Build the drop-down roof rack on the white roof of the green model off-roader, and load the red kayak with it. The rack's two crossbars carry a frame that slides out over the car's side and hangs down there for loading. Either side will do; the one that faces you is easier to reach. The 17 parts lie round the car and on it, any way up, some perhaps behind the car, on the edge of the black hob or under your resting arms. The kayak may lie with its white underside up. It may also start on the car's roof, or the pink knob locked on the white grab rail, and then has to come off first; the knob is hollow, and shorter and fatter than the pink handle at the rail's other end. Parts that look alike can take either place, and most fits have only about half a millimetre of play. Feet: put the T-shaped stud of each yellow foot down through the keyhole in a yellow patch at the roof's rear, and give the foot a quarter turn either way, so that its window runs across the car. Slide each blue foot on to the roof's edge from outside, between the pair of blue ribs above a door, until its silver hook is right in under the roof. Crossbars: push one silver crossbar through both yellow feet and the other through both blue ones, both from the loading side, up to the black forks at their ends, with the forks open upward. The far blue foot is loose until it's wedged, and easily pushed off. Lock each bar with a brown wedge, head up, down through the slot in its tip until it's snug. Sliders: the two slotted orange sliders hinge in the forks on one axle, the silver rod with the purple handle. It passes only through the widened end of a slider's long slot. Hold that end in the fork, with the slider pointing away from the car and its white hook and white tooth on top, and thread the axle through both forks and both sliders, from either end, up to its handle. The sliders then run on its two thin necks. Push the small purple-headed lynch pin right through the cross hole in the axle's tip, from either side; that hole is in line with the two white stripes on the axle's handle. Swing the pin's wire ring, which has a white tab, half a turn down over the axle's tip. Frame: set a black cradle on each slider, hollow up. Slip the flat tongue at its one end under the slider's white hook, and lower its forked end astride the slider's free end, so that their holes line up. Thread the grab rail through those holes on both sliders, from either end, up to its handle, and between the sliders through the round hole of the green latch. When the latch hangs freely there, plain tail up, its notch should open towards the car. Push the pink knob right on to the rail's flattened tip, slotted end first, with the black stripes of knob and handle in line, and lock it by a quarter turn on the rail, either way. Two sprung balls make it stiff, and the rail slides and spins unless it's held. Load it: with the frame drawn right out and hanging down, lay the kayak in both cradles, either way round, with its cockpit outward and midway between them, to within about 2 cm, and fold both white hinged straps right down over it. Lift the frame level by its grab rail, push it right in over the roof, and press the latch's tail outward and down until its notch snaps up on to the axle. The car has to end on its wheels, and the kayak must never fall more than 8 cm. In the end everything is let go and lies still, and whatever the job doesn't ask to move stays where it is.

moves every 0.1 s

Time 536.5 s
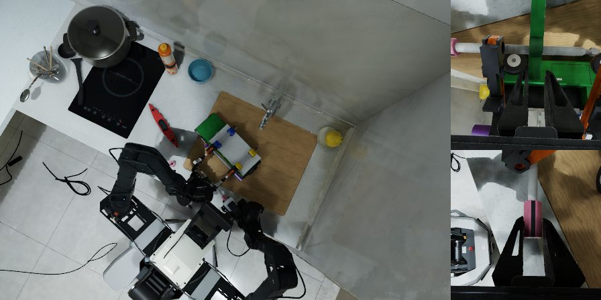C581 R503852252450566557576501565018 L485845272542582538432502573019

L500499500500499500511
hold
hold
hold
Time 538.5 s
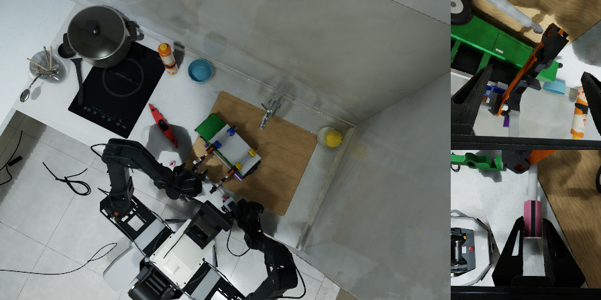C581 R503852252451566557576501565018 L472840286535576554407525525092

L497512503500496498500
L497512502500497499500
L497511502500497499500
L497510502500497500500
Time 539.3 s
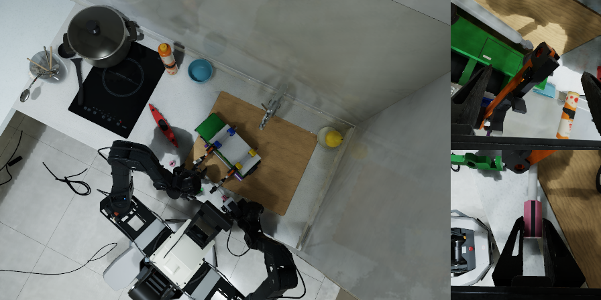C581 R503852252451566557576501565018 L471846287534575556406530517092

L499503500
hold
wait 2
R499499498
R498499495
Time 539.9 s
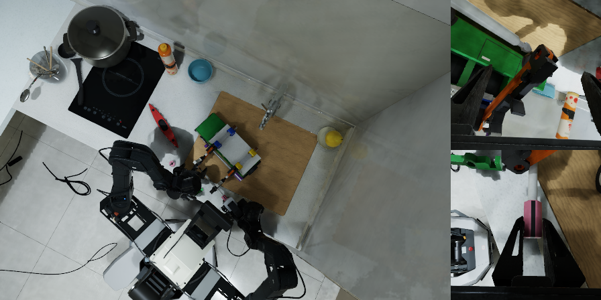C581 R503852252451566557576500565018 L471847287534575557406529517092

R498499493500500501490
R497498492
R497497493501500502490
R497497495
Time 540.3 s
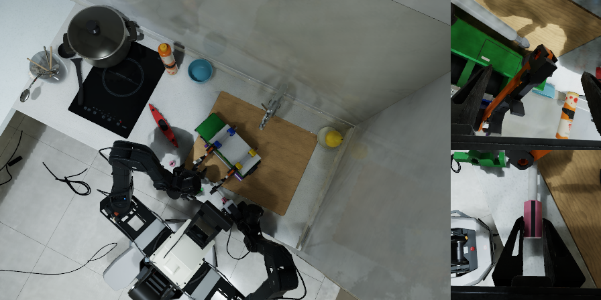C581 R502852250451565558577501564018 L471847287534575557406529517092

R498497497
R498497499
R498497499
R498498499
R498498499
R498499499
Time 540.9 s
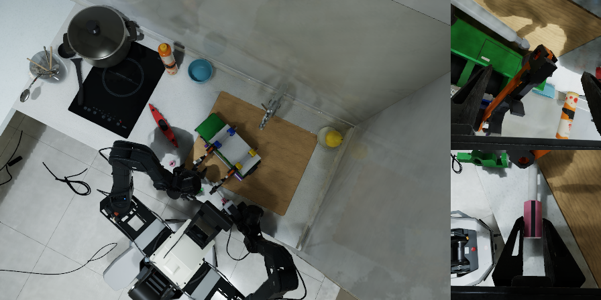C581 R502852249450565558576502564018 L471847287534575557406529517092

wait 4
R499500500
R498500499
hold
hold
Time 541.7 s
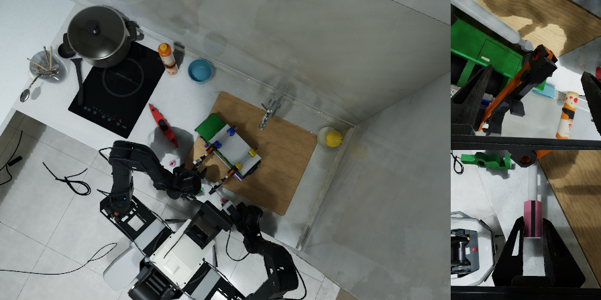C581 R501852249449564557576502565018 L471847287534575557406529517092

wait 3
R499502501
R497502503501501501490
R496501505
R495502505
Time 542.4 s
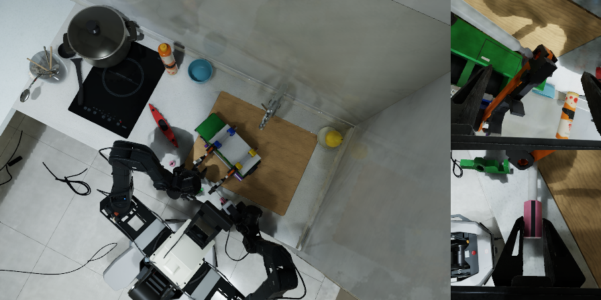C581 R501851250449563559577502564018 L471847287534575557406529517092

R496502503
R496502504
R496501505
R497501504
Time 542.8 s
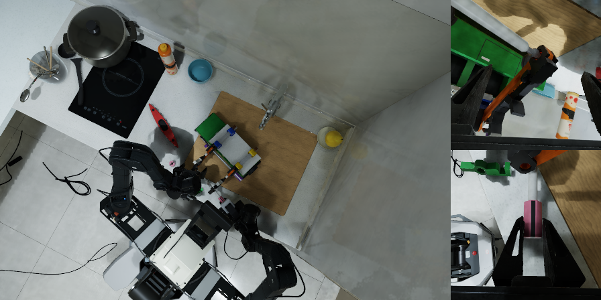C581 R499852251449563558577502564018 L471847287534575557406529517092

R498501502
hold
hold
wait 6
R499501502500500499490
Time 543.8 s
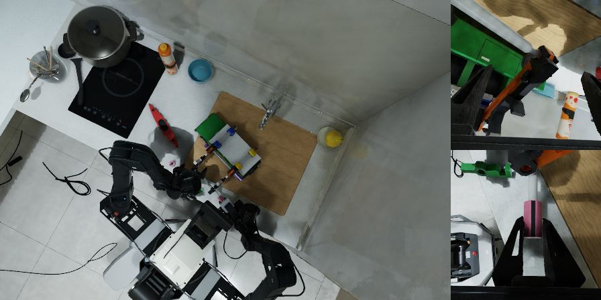C581 R499852252449563558576502564018 L471847287534575557406529517092

R498500505501500498490
R497500506
R497501506
R497501506
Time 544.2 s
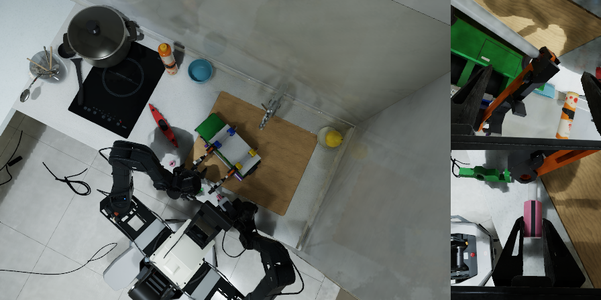C581 R497852253450564559576501565018 L471847287534575557406529517092

R497501506
R497501506
R496501506
R496501506
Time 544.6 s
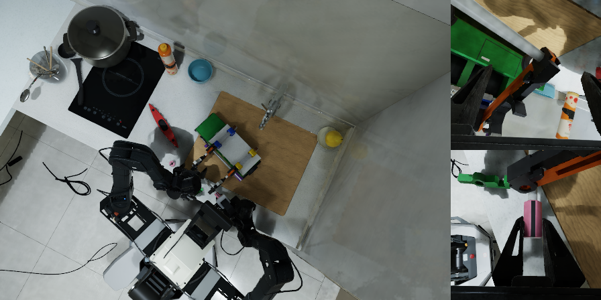C581 R495852256450564559576500565018 L471847287534575557406529517092

R497501506
R499501504
hold
hold
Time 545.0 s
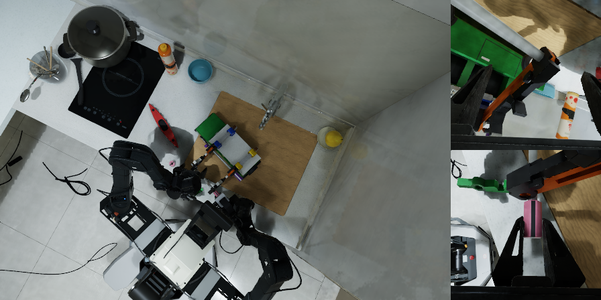C581 R494852257450564559576500565018 L471847287534575557406529517092

hold
R499500502
R496500504
R496501505
R496501506
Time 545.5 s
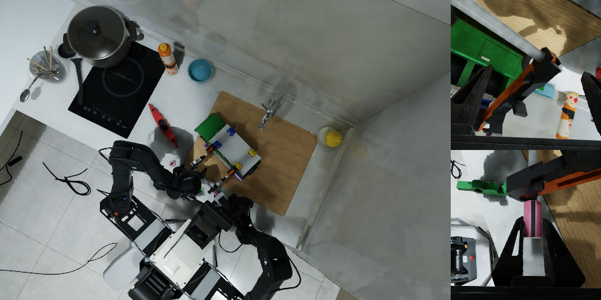C581 R493852258450564558576500565018 L471847287534575557406529517092

R497501504
R497500503
R498499503
R498498503
R498498503
R498498503
R498498503
R498498503
R498498503
R498498503
R498498503
R498498503
R498498503
R502499499
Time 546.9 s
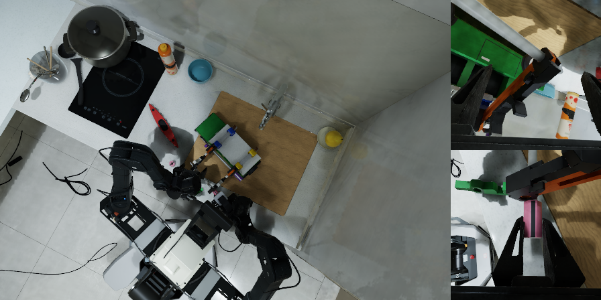C581 R493852258451565558576501565018 L471847287534575557406529517092

R505500496
R509500492
R511500489
R512498488
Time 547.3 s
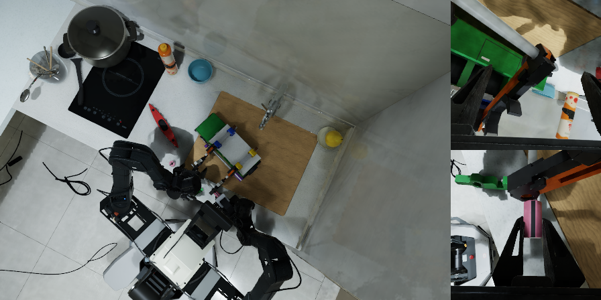C581 R495853256450563559576500565018 L471847287534575557406529517092

R512498487
R514499486
R516503483
R517507480496501498490
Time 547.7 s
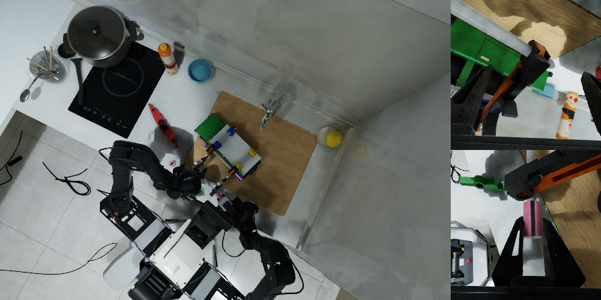C581 R497850255448559562576498565018 L471847287534575557406529517092

R519509478495501497490
R523513478495501497490
R526517478494501497490
R531521476493502497490
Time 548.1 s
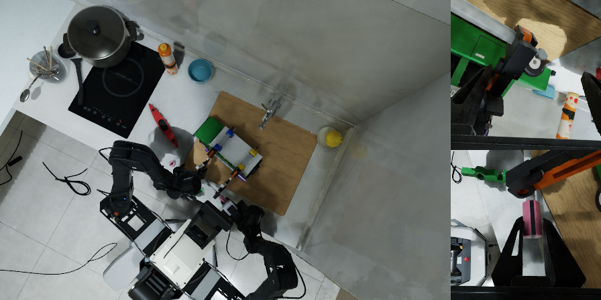C581 R501849252446557562574497567018 L471847287534575556406529517092

R534524473492503496490
R537525468491504495490 L498499503
R538525463489505495490 L495499506502497501500
R539526457487505494490 L492499509503496502500
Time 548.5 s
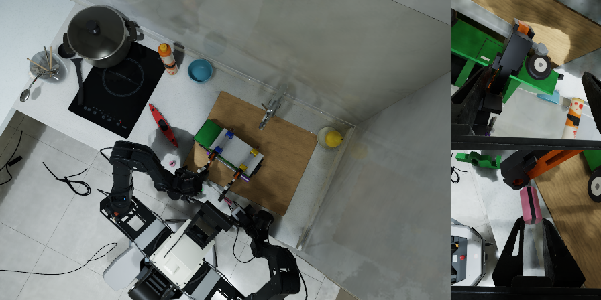C581 R511852246448557563575496566013 L473847285536576554407531519093

R534522457489503495483 L492500509503496502500
R523511464494501499493 L496500503
R517498476 L498500502
R513498485 L498500502
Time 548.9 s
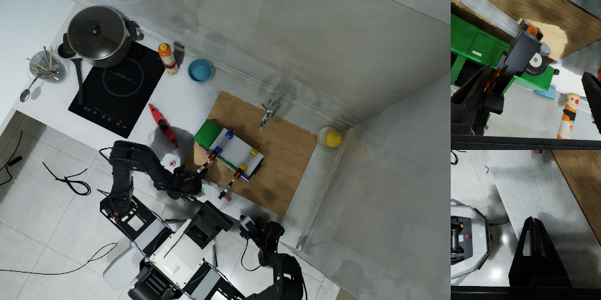C581 R520857234451564560577499564000 L472847287535576556406530518093

R500500500 L498500501
R500500500 L498500501
R500500497 L498500501
R502500496 L498500501
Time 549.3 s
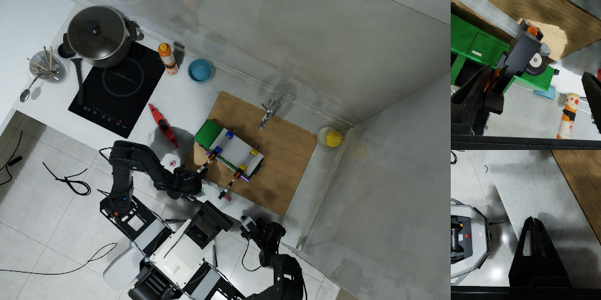C581 R521857234451564559577499564000 L472847287535576556406530517093

R499500497 L498500501
R499500497 L498500501
R490492507503496498538 L498500501
R482485516506492495538 L498500501
R484486515506493497527 L498500501
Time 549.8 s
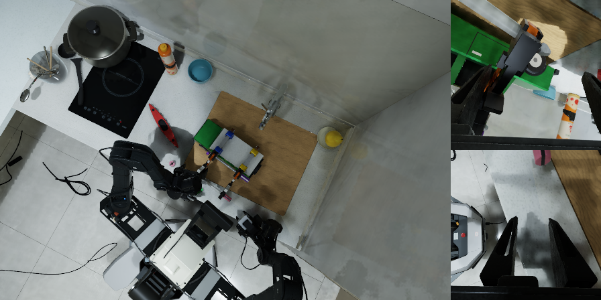C581 R517854238450563559573494568034 L472847287535576556406530517093

R487488513506494498508 L498500501
R487490511505494497500 L498500501
R486490512504494497500 L498500501
R488492510503494498500 L498500501
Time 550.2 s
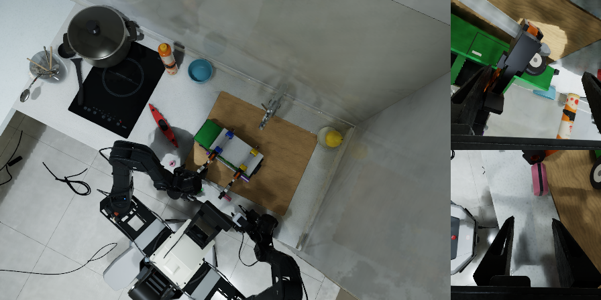C581 R513850243448561560567486573038 L472847287535576556406530517093

R492494506502496499500 L498500501
R494496504502497499500 L498500501
R494497504502497499500 L498500501
R494497504 L498500501
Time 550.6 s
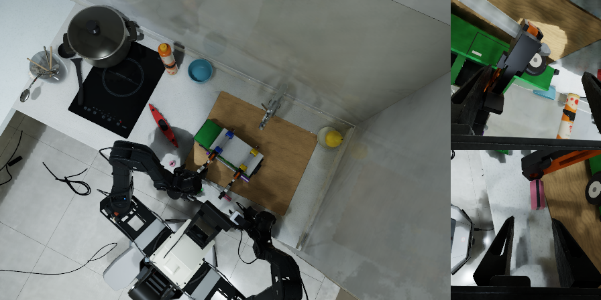C581 R511848245447560560564483575038 L472847287535576556406530517093

R494498503501498499500 L498500501
R494498503501497499500 L498500501
R494497504501497499500 L498500501
R496498502 L498500501
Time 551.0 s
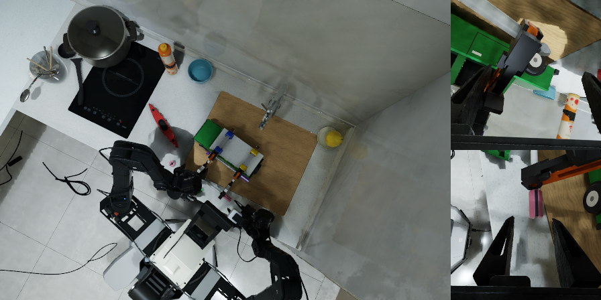C581 R509847247446560559562481576038 L472847287535576556406530517093

R498500500 L498500501
R499502498 L498500501
R499501498 L498500501
R499501498 L498500501
L498500501
L498500501
L498500501
L498500501
L498500501
L498500501
L498500501
L498500501
L498500501
R499506506501499501500 L498500501
R497512512501497502500 L498500501
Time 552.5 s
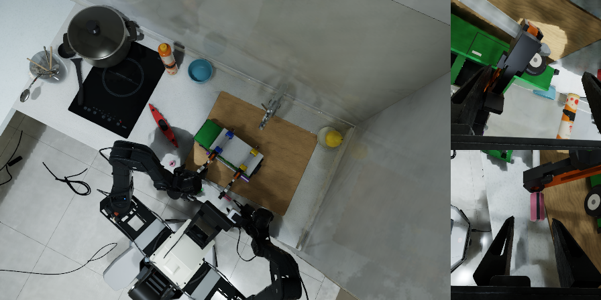C581 R507848248444559559560480577038 L472847287535576556406530517093

R496516513500497502500 L498500501
R496515512500498502500 L498500501
R496512510 L498500501
R496509509 L498500501
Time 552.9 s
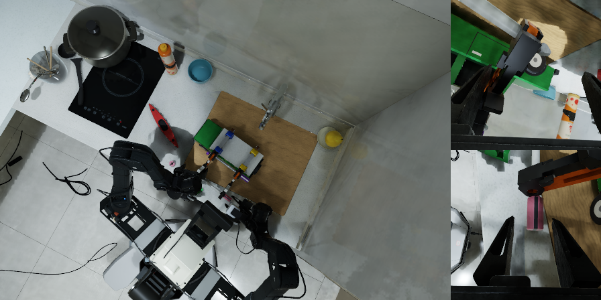C581 R506852252442558557559481579038 L472847287535576556406530517093

R496507507 L498500501
R496506506 L498500501
R495505505500499501500 L498500501
R495505505 L498500501
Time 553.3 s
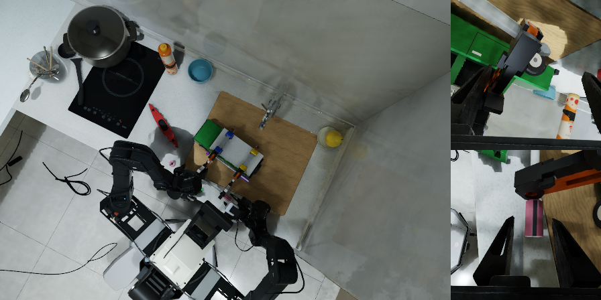C581 R505855254441558557558481579038 L472847287535576556406530517093

R495504505 L498500501
R496503504 L498500501
R498502503500500501462 L498500501
R500501502500501500462 L498500501
